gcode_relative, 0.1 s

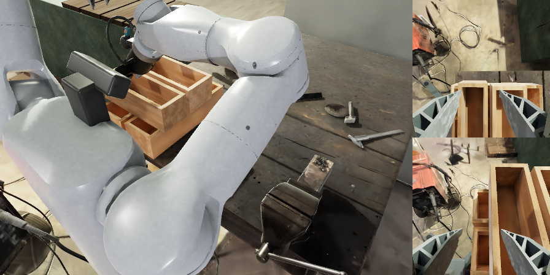R 291 282 265, -3 60 -80, 100 4 -1, 49. L 383 504 404, -1 24 -97, 100 4 0, 50. Camera -103 -355 706, 55 48 -68, 66 -76 0

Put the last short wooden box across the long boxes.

T1 G91 G1 X-9.0 Y-6.9 Z13.9 A-0.1 B-0.2 C-0.1 S49.9
T2 G91 G1 X0.0 Y0.0 Z0.0 A0.0 B0.0 C0.0 S50.2
